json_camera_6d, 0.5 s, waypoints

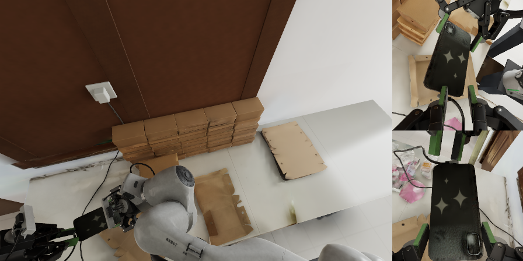R -292 290 636, -77 49 40, -43 -87 23, 75. L -382 326 559, 57 19 80, 68 44 -59, 29. Camera 1060, 0 -52 -86
{"right": {"position": [-0.292, 0.290, 0.636], "rotation": [-0.460, -0.004, -0.888, -0.435, -0.871, 0.229], "gripper": 0.075}, "left": {"position": [-0.382, 0.326, 0.559], "rotation": [0.458, -0.881, -0.123, 0.679, 0.435, -0.592], "gripper": 0.029}}

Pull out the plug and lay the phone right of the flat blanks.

{"right": {"position": [-0.292, 0.290, 0.635], "rotation": [-0.459, -0.008, -0.888, -0.433, -0.871, 0.232], "gripper": 0.035}, "left": {"position": [-0.405, 0.326, 0.551], "rotation": [0.058, -0.998, -0.028, 0.634, 0.059, -0.771], "gripper": 0.030}}
